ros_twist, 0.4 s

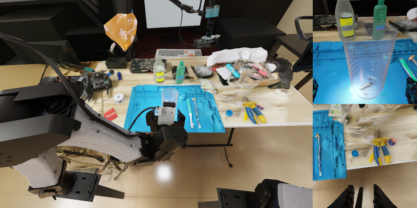R 279 -358 312, 48 -1 -88, -1 -100 0, 23. L 277 -21 98, 98 -2 -18, -2 -100 -2, 94. Camera -23 -31 511, 62 10 -78, 10 -99 -5

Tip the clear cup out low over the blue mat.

right_twist: {linear: {x: 0.000, y: 0.000, z: 0.000}, angular: {x: 0.00, y: 0.00, z: 0.00}}
right_gripper: {position: 0.024}
left_twist: {linear: {x: 0.000, y: -0.011, z: -0.012}, angular: {x: 0.02, y: -0.01, z: -0.01}}
left_gripper: {position: 0.094}
